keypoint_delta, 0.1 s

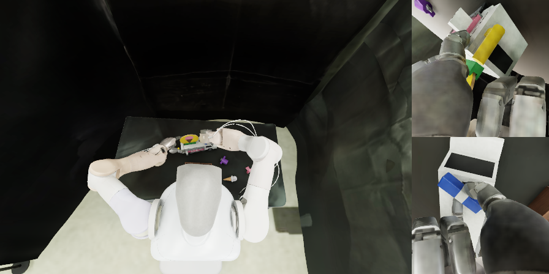R 31 1110 515, 15 91 38, 93 0 -36, 14, tips -41 -86 196, -41 -109 196, -22 -78 98, -3 -80 91, 16 -86 80. L -148 1137 480, 58 81 9, -17 2 99, 73, tips -54 57 198, -54 146 198, -25 78 97, -3 80 94, 15 86 83. Camera 1219, 2 90 44, 100 -2 0

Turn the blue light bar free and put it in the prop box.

R500500500513500495487500505 L500500500503499481497500519t500500500i500500500r500500500
